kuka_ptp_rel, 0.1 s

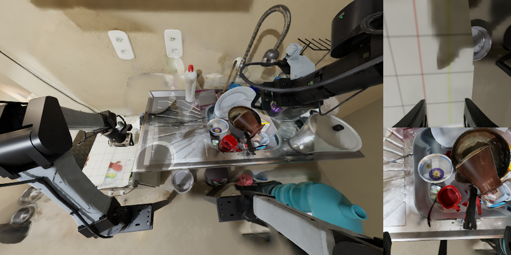R joints -13 78 98 -84 -6 -11, 277 -274 318, 46 1 -89, 0 -100 -1, 98. L joints 17 124 66 -31 4 17, 342 326 -65, 4 -6 -100, 1 -100 6, 34. Camera 62 -10 550, 52 -7 -85, -8 -100 3

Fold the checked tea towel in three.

L: PTP_REL {A1 -0.03, A2 -0.17, A3 -0.31, A4 0.45, A5 0.02, A6 0.05}
L: GRIP(34.3)
